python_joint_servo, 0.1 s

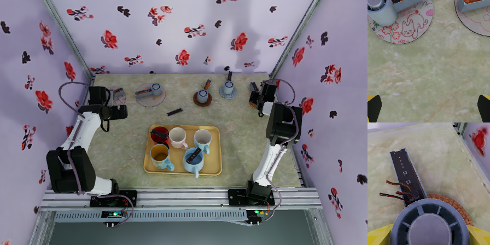R joints -14 120 71 11 2 1, 529 -438 59, 75 -23 -62, -28 -96 1, 58. L joints 4 82 60 -34 0 0, 367 329 154, 56 4 -83, 7 -100 0, 93. Camera -168 2 960, 51 -1 -86, -1 -100 1
right.servo_j([-0.236, 2.098, 1.242, 0.186, 0.044, 0.022])
right.gripper.move(0.058)
left.servo_j([0.074, 1.431, 1.052, -0.592, 0.000, -0.001])
left.gripper.move(0.093)

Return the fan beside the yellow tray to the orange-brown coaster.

right.servo_j([-0.235, 2.172, 1.240, 0.189, 0.040, 0.021])
right.gripper.move(0.017)
